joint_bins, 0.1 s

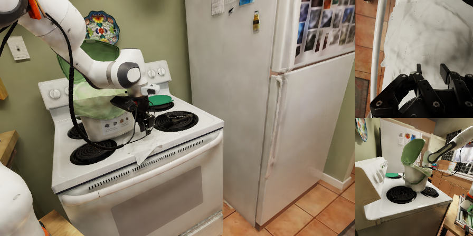R joints 3 4 8 -129 0 134 23, 520 105 33, -1 1 -100, 21 98 1, 39. Camera 7 -463 432, 73 54 -43, 56 -82 -10

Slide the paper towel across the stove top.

128 130 128 127 128 130 128 116
